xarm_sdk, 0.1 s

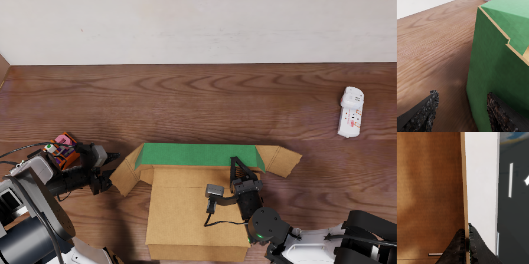R 266 -49 172, 97 23 0, 0 0 100, 3. L 289 267 114, 49 -79 -37, -83 -55 7, 48. Camera -13 41 818, 50 1 -87, 0 -100 -1
right.set_servo_cartesian([265.8, -49.3, 171.9, 90.0, -0.2, 103.2])
right.set_gripper_position(29)
left.set_servo_cartesian([288.6, 267.3, 114.0, 169.8, -67.9, -47.0])
left.set_gripper_position(436)

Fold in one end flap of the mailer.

right.set_servo_cartesian([264.7, -47.5, 170.9, 90.3, 0.4, 103.6])
right.set_gripper_position(0)
left.set_servo_cartesian([265.4, 247.9, 117.9, 176.5, -68.0, -53.3])
left.set_gripper_position(438)
